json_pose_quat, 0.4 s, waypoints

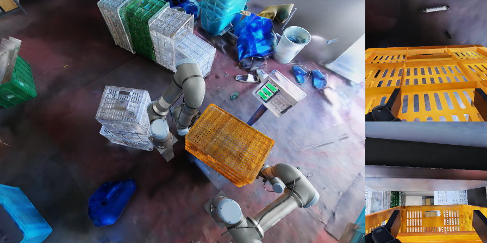R 494 -292 190, -22 90 -38, -97 -23 1, 88. L 320 284 455, 14 -14 -98, 97 22 11, 87. Camera -159 -108 1814, 27 31 -91, 76 -65 0
{"right": {"position": [0.494, -0.292, 0.190], "rotation": [0.343, -0.651, 0.514, 0.440], "gripper": 0.088}, "left": {"position": [0.320, 0.284, 0.455], "rotation": [0.100, 0.623, 0.776, -0.009], "gripper": 0.087}}

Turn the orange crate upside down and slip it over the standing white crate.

{"right": {"position": [0.486, -0.225, 0.211], "rotation": [0.353, -0.642, 0.523, 0.436]}, "left": {"position": [0.328, 0.353, 0.476], "rotation": [0.104, 0.636, 0.765, -0.007]}}
